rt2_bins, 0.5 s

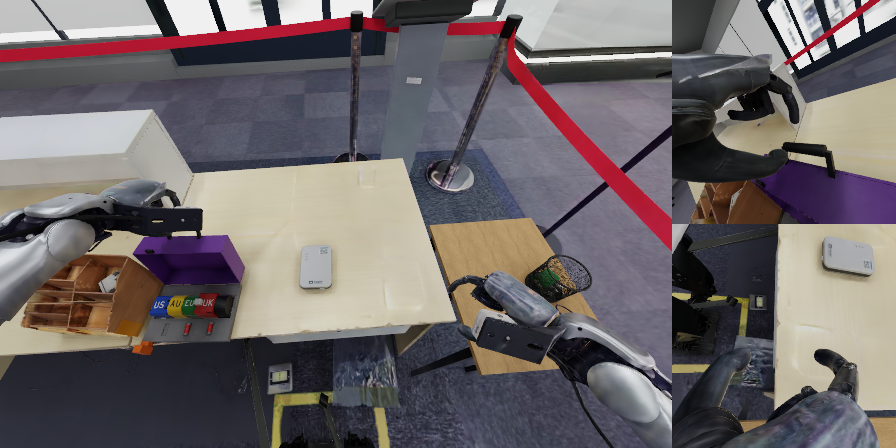R 359 -247 171, 12 58 -80, 98 4 17, 60, tips 73 75 133, 62 152 132, 38 110 68, 21 117 74, -1 120 70. L 569 337 205, 13 0 -99, -99 3 -13, 38, tips 54 -97 136, 43 -149 138, 17 -116 74, -1 -125 83, -22 -128 77. Camera 227 -33 638, 58 1 -82, -3 -100 -3

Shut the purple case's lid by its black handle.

0 128 128 128 128 128 128 99 128 128 128 128 128 128 128 128 128 128 128 128 128 128 128 128 128 108 128 128 128 166 128 128 128 128 128 128 128 128 128 128 128 128 128 128 128
